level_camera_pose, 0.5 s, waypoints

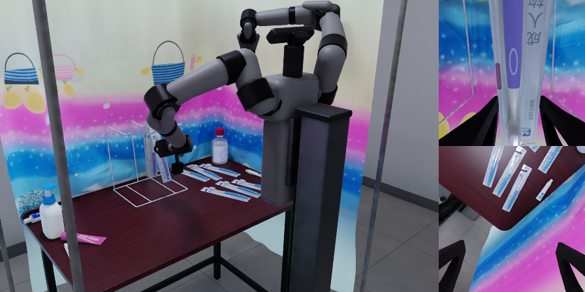R 109 339 1669, -3 100 2, 14 -2 99, 89. L -233 575 1546, -59 37 71, -77 0 -64, 39. Camera 811, 0 34 94, 100 0 0
R527585667497600502514498599089 L442644637441537571423500436039

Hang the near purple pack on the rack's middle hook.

L441644638440536572423500436034
